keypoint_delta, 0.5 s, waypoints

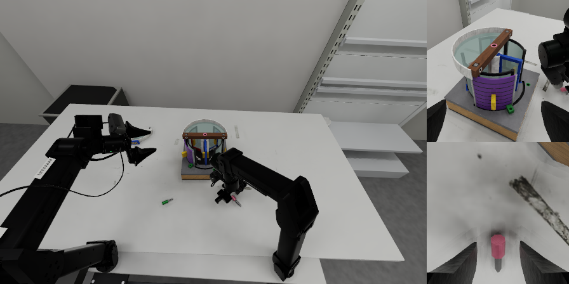R 110 719 296, 18 98 -9, 75 -7 66, 41. L -208 475 394, 81 38 45, 49 -1 -87, 87. Camera 739, 3 77 64, 100 -3 0

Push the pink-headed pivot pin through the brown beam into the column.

R500503501528498528467505475 L500500500502500496498500504
